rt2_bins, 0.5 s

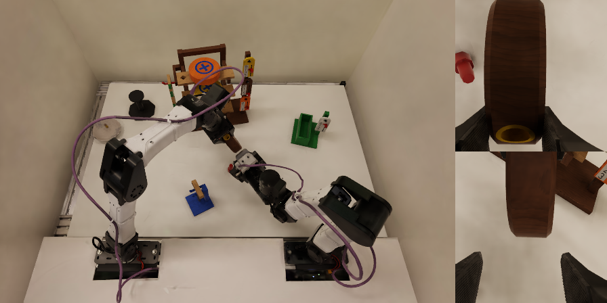R 293 -65 136, 85 52 -11, 51 -76 40, 52. L 362 -11 168, 39 -23 -89, 48 -78 41, 34. Camera -166 -8 964, 50 -1 -86, 0 -100 1

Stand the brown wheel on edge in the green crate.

0 128 128 128 128 128 128 94 127 127 127 128 129 128 255
